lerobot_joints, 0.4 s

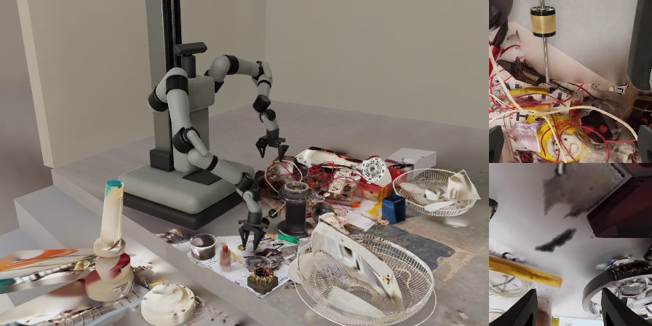R joints -37 24 -72 -70 -38 46 -61, 445 -201 54, 5 -36 -93, 99 10 1, 42. L joints -53 72 -75 -141 -6 59 -57, 298 185 274, -2 -1 -100, -100 -4 2, 89. Camera 1288 -1432 938, -54 77 -34, 82 58 0
{"right_j1.pos": -37.2, "right_j2.pos": 24.1, "right_j3.pos": -72.3, "right_j4.pos": -70.4, "right_j5.pos": -37.7, "right_j6.pos": 46.3, "right_j7.pos": -60.8, "right_grip.pos": 47, "left_j1.pos": -53.3, "left_j2.pos": 72.2, "left_j3.pos": -74.7, "left_j4.pos": -140.7, "left_j5.pos": -5.9, "left_j6.pos": 58.6, "left_j7.pos": -56.8, "left_grip.pos": 99}

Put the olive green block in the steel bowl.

{"right_j1.pos": -30.2, "right_j2.pos": 34.5, "right_j3.pos": -62.8, "right_j4.pos": -90.2, "right_j5.pos": -22.5, "right_j6.pos": 58.7, "right_j7.pos": -53.1, "right_grip.pos": 52, "left_j1.pos": -53.4, "left_j2.pos": 71.8, "left_j3.pos": -74.6, "left_j4.pos": -140.7, "left_j5.pos": -5.8, "left_j6.pos": 59.1, "left_j7.pos": -57.0, "left_grip.pos": 99}
